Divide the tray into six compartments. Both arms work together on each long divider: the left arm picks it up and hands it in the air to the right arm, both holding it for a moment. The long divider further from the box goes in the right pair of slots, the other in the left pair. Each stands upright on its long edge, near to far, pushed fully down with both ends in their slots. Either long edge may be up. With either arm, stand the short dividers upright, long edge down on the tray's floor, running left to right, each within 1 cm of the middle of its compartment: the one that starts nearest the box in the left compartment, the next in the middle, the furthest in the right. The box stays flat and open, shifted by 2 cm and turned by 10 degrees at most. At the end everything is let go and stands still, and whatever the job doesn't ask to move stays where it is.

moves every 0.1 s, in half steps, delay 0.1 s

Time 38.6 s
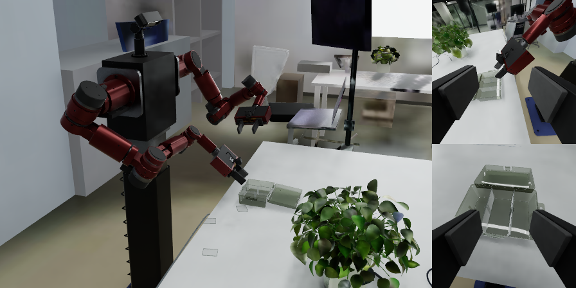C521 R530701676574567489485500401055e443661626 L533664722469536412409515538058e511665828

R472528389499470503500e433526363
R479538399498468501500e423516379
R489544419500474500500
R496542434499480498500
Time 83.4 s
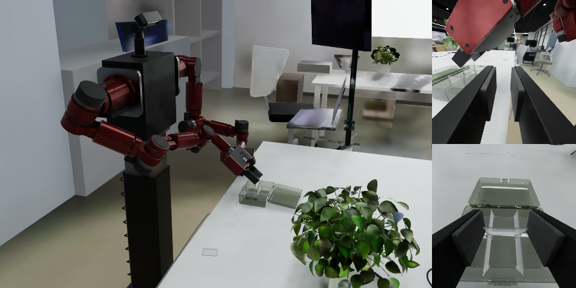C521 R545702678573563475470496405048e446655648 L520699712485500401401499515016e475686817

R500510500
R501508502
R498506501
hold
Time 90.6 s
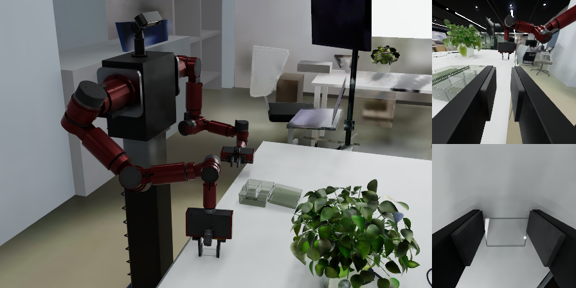C521 R496723574499600495401500511047e433663595 L520699712485500401401499515016e475686817

R500500500500500500495
R500500500500500500495
R500500500500500500509
R500494500 L499498492502500506508
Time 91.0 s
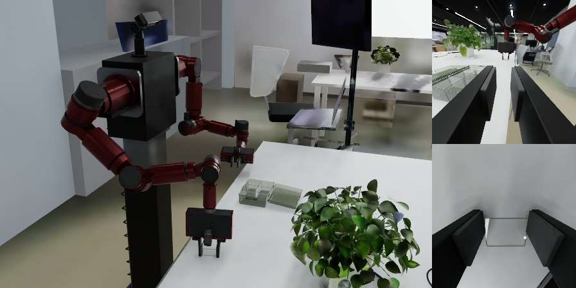C521 R496723574499600495401500511047e433663595 L520699712485500401401499515016e476686817

R500488500 L497498484502500512508
R505480515499494496500 L491494469502500525500
R508472529499488492500 L487494458506498534500
R513468555497476486500 L483492447506498540500
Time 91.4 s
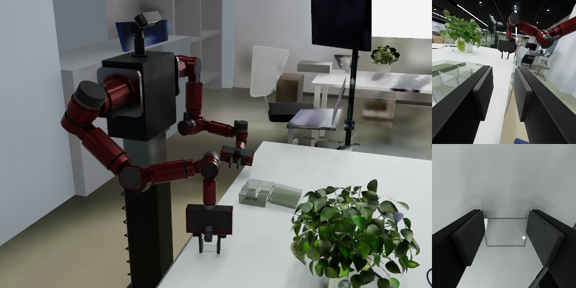C521 R497719577503600495400503506047e432665596 L519699706486501401403480514024e475686814

R518464576495466480500 L480490437507500549500
R522468598495460479500 L479488435505500549500
R524470610491454475500 L479488435504500547500
R523470615489452474500 L483490445506500540500
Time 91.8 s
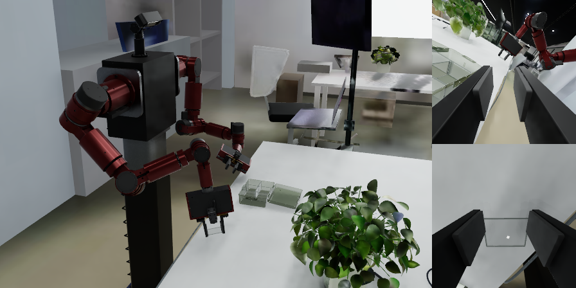C521 R502711597521597493405519475047e427670601 L515697693486500401417445511024e475686807

R522470615488452477500 L486490454505500532500
R521470614484454478500e489522548 L490494472501500521500
R523470613481454477500e492520549 L495496485500500511500
R523470619479452478500 L498498494
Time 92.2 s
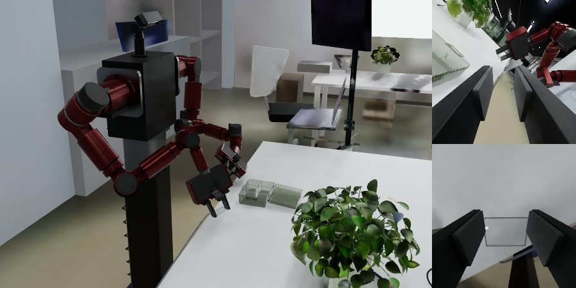C521 R508704621541591492425529441047e425675609 L513696686486500401428431510024e474685802

R522470615475454477500
R522470615473456478500
R520470616469456479500
R521468614467458478500
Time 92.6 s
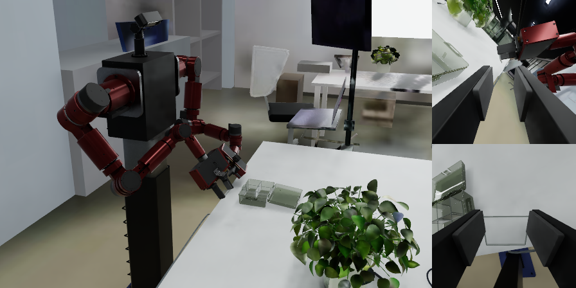C521 R513697646559580491455523414047e426675617 L513696686486500401428431510024e474685802

R523468613465458478500e520494550
R518472600468464482500e520492550
R513478586474472486500
R512484557480482490500
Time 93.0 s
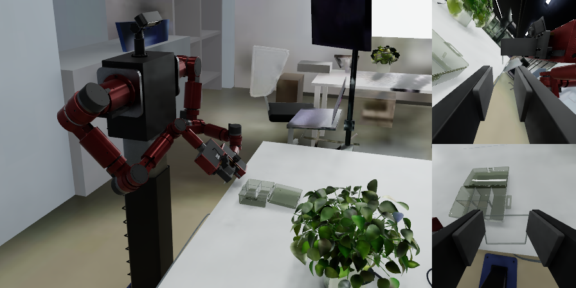C521 R517691667573568491483505402047e430674624 L513696686486500401428431510024e474685802

R506488536487488492500
R504494518494494496500
R501498504
hold
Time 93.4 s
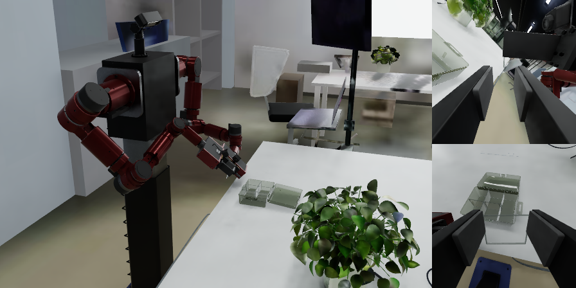C521 R518689672575565490488500401047e432672627 L513696686486500401428431510024e474685802

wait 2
L500500494
L500500487
L498498477499498496500
L498496469
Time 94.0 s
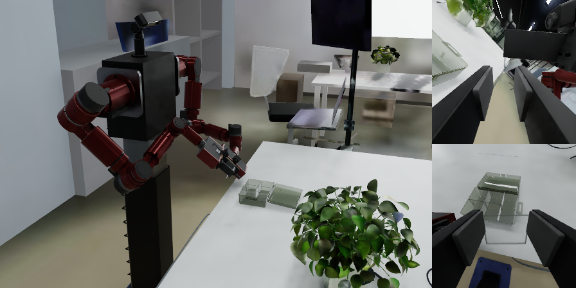C521 R518689672575565490488500401047e432672627 L513696683487500401428432509024e475684800

L497496467499500496500
L499496466
L499494473
L500494481499500498500
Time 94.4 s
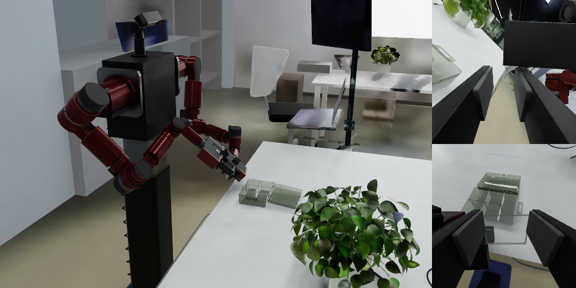C521 R518689672575565490488500401047e432672627 L512695677487500401427433509024e476683795

L499498492499500498476
L499500498499500498476
L500500500499500498492
hold
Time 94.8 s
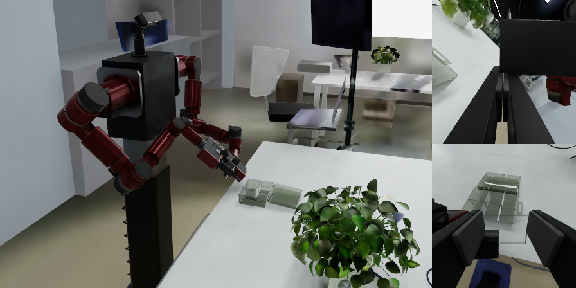C521 R518689672575565490488500401048e432672627 L512695676487500401426434510001e476682794

hold
hold
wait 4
R500500500500500500514 L500500500500500500506
R500500500500500500510
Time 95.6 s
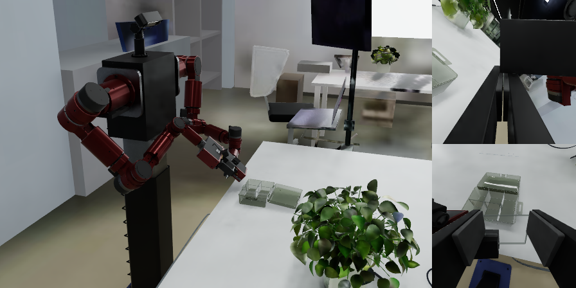C521 R518689672575565490488500401057e432672627 L512695676487500401426434510001e476682794

hold
hold
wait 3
L502502499499500490500
L504506499498500477500
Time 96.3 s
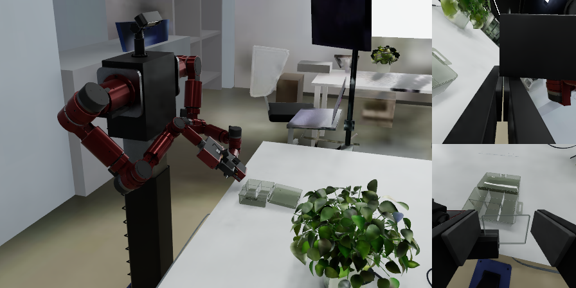C521 R518689672575565490488500401058e432672627 L512695676487500401423437510001e476682794

L506510500495500455500
L510512499493500437500
L512512498493500437500
L510512499493500437500
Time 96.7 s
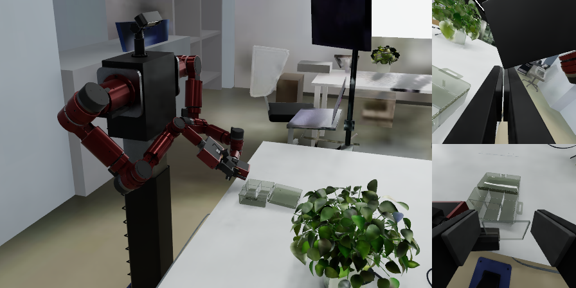C521 R518689672575565490488500401058e432672627 L514698675487500401404475512001e478681793

L508510499495500455500
L504506501497500473500
L502502499498500488500
hold
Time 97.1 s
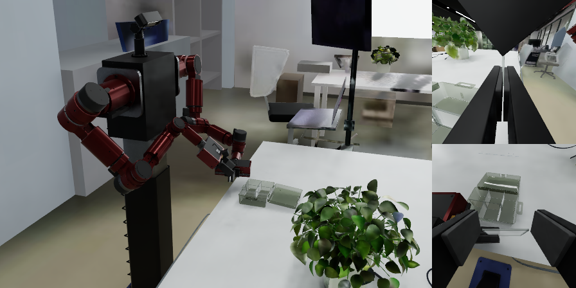C521 R518689672575565490488500401058e432672627 L515700675487501401401499513001e479680792

hold
hold
hold
R500500500500500500495
R500500500500500500495
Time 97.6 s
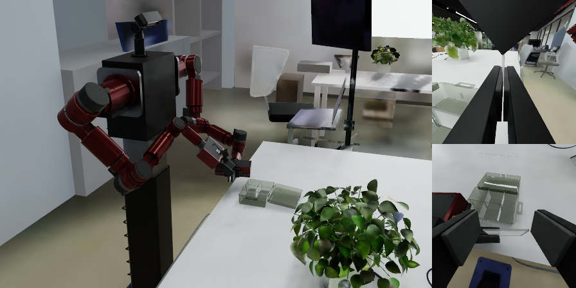C521 R518689672575565490488500401056e432672627 L515700675487500401401499513001e479680791

R500500500500500500491
R500500500500500500491
R500500500500500500491
R500500500500500500491
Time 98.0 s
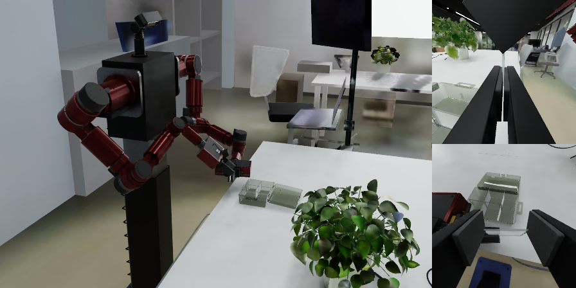C521 R518689672575565490488500401047e432672627 L515700675487500401401499513001e479680791

R500500500500500500495
R500500500500500500495
R500500500500500500495 L500500500500500500515
R500500500500500500506 L500500500500500500515
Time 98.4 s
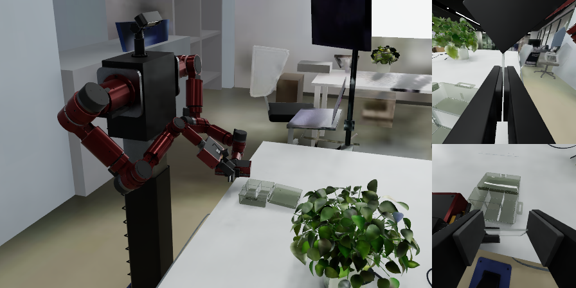C521 R518689672575565490488500401047e432672627 L515700675487500401401499513011e479680791

L500500500500500500505
hold
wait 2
L503500516
L504500530
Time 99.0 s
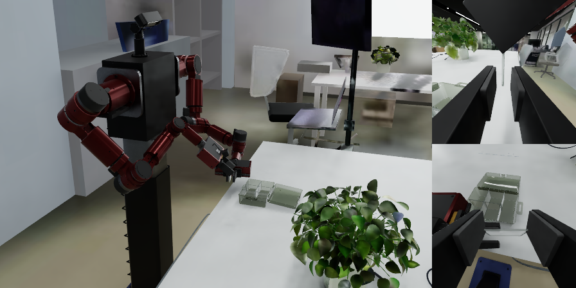C521 R518689672575565490488500401047e433672627 L515699676487500401401499513016e479681792

R504502499 L507504557
R508504497 L511504579
R525508493500508500500 L512506602
R543514489500512500500 L515506615
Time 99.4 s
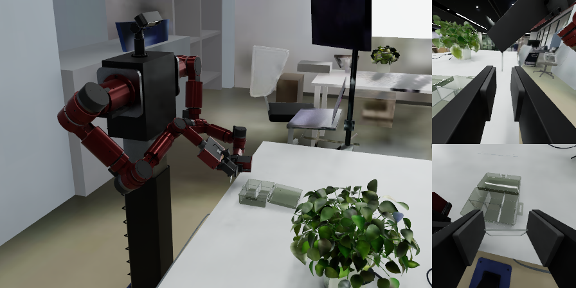C521 R520690672575565490486500401047e433671628 L517699689487500401401499513016e477684802

R564520484500514500500 L515508603
R581524476500520500500 L511508585
R573526479498518501500 L507504557
R560526485499514498500 L506504534
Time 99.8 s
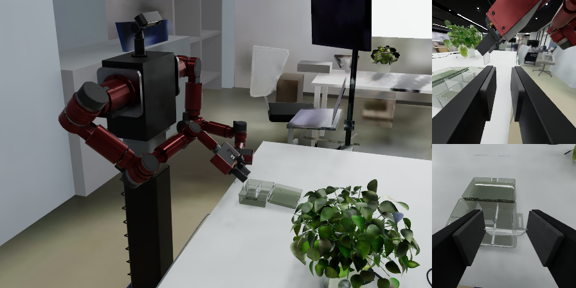C521 R536696667573565479473500404047e439666633 L520699710487500401401499513016e474687816

R538524489499510498500e507490527 L502502516
R520520495e500498519 L500502506
R506516500 L501502502
R500508500
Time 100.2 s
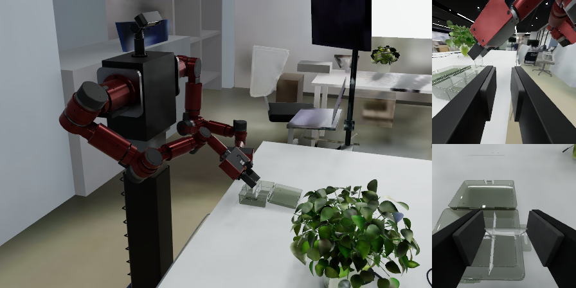C521 R542700666573564476469500405047e441664637 L520700712487500401401499513016e474687818

hold
hold
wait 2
R500500500500500500509
R500500500
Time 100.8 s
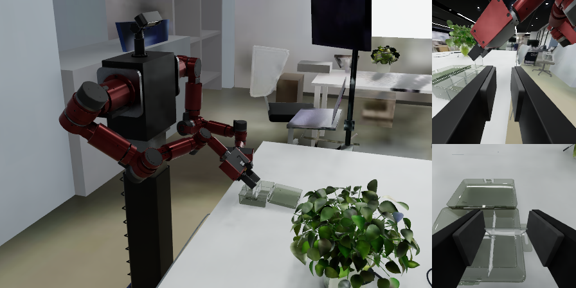C521 R542700666573564476469500405047e441664637 L520700712487500401401499513016e474687818

R497502499499502498500
R497506499
R498510501501500497500
R498510501
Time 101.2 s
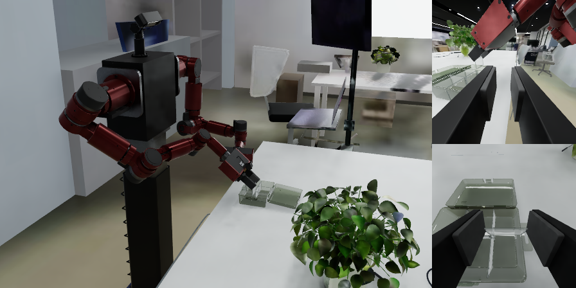C521 R541701666574563476469501405047e440665637 L520700712487500401401499513016e474687818

R499510498
R499508498
R499506498
R499506498
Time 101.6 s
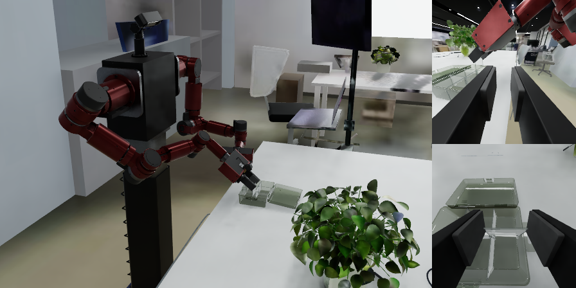C521 R541702666574563476469501405047e440665637 L520700712487500401401499513016e474687818

R499504498
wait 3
R499498498
R499496498
R500492500
R500488500
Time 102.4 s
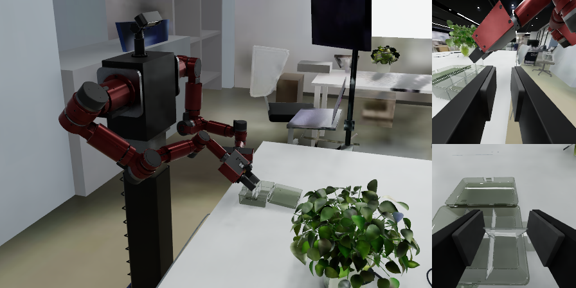C521 R541702666574563476468501405048e440665637 L520700713487500401401499513016e474687818

R500488500
R500490500
R500494500
hold
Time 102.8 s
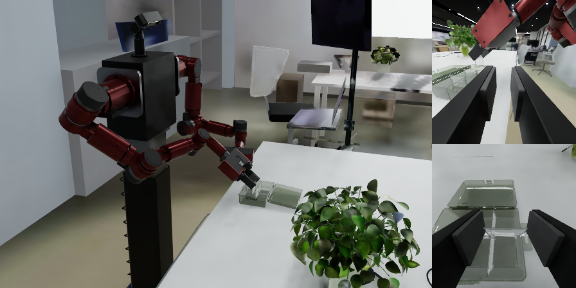C521 R541700666574563476468501405048e440665637 L520700713487500401401499513016e474687818

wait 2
R500502500498500501500
R500502500496498499500
R500504500494498500500
R499508498492500501500
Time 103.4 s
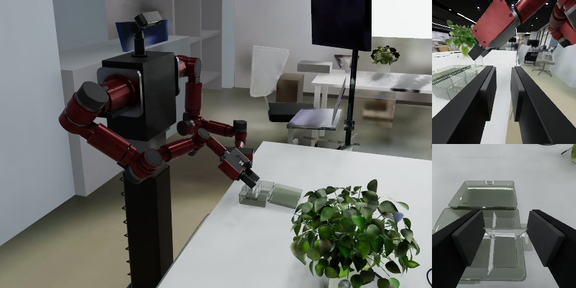C521 R541700666574563475469499405048e440665637 L520700713487500401401499513016e474687818

R501510502494498500500
R501512502
R500510500
R500508500
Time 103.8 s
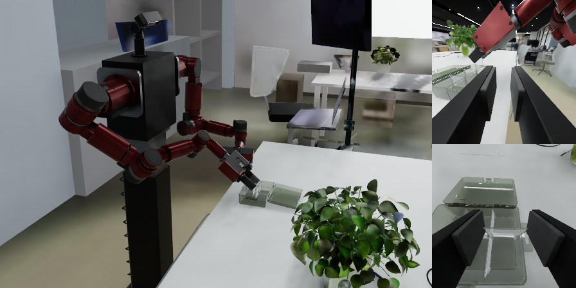C521 R541702666574562474470496405048e440665638 L520700713487500401401499513016e474687818

R500506500
hold
hold
hold
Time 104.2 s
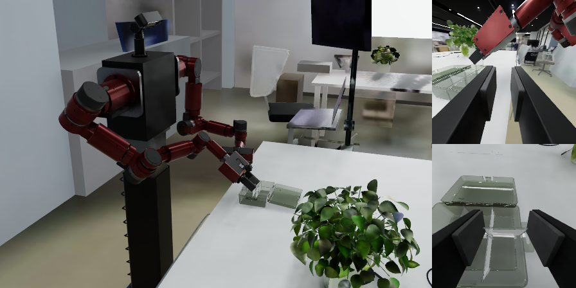C521 R541703666574562474470496405048e440665638 L520700713487500401401499513016e474687818

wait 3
R500502500497500499500
R500506500
R500510500
R500514500
R500516500
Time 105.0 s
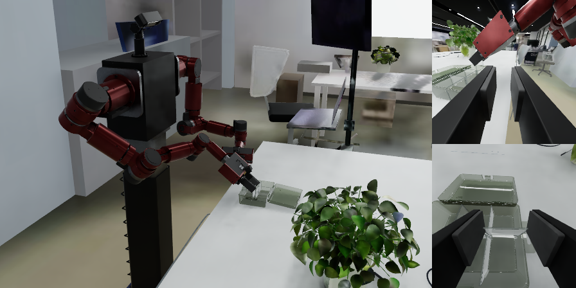C521 R541705666574561473470495405048e440665638 L520700713487500401401499513016e474687818

R500516500497500499500
R500512500
R498510501
R500506500
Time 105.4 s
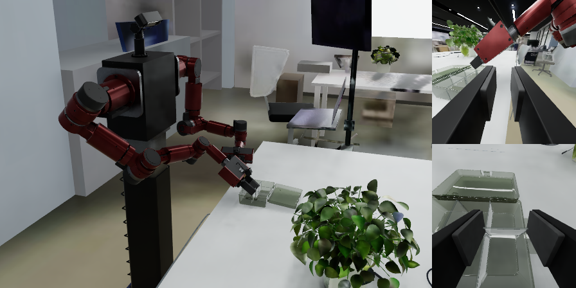C521 R541708666575561473470494405048e439666639 L520700713487500401401499513016e474687818

hold
hold
hold
R500500500500500500514
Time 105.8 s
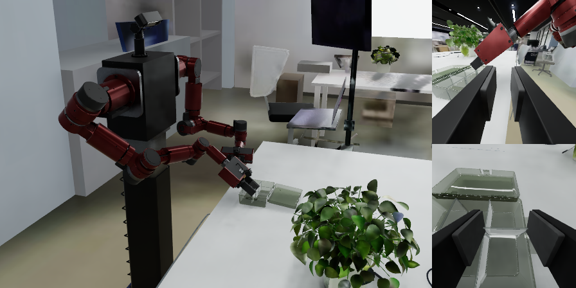C521 R541708666574561473470494405048e439666639 L520700713487500401401499513016e474687818

R500500500500500500508
hold
hold
hold
